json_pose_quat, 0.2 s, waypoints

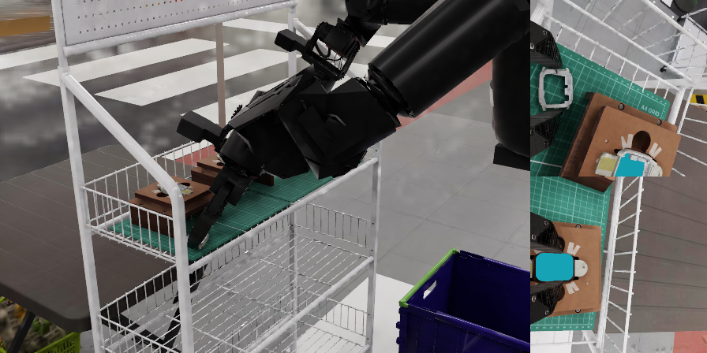R 630 -251 108, 45 4 -89, 9 -100 1, 33. L 542 201 46, 47 18 -87, 36 -93 1, 50. Camera -200 1057 624, 53 -76 -38, -82 -57 0
{"right": {"position": [0.630, -0.251, 0.108], "rotation": [0.008, -0.971, -0.045, -0.233], "gripper": 0.033}, "left": {"position": [0.542, 0.201, 0.046], "rotation": [0.045, -0.949, -0.178, -0.256], "gripper": 0.050}}

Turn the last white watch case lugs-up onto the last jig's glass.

{"right": {"position": [0.630, -0.252, 0.108], "rotation": [0.007, -0.972, -0.044, -0.232], "gripper": 0.030}, "left": {"gripper": 0.036}}
